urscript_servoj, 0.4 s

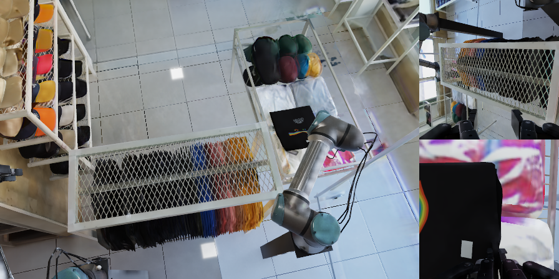R joints 50 -2 67 -148 -97 -132, 566 -824 156, -18 -1 -98, -98 -5 18, 10. L joints 107 -104 94 -75 -130 17, 360 550 1045, 13 -64 -76, 1 76 -64, 49. Camera -63 -19 2039, 39 -8 -92, -20 -98 0
servoj([0.8742, -0.0343, 1.1766, -2.5845, -1.6869, -2.3093]) # right
rq_move(227) # right
servoj([1.8756, -1.8157, 1.6424, -1.3131, -2.2768, 0.2895]) # left
rq_move(112) # left

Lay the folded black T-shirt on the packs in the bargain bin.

servoj([0.8684, -0.0330, 1.1965, -2.6027, -1.6882, -2.3155]) # right
rq_move(255) # right
rq_move(110) # left
